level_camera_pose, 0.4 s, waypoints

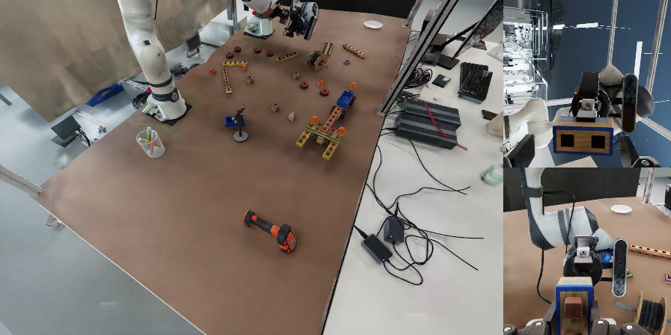R 165 459 1283, 56 49 67, 78 -3 -62, 32. L 195 487 1309, -54 -46 -71, 29 -89 36, 80. Camera 765, -1 83 56, 100 2 0
R541615571556549567578497438032 L549622577446454429529411536080

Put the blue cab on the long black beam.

R538613569555549567579496438000 L550623582445452431530412537079
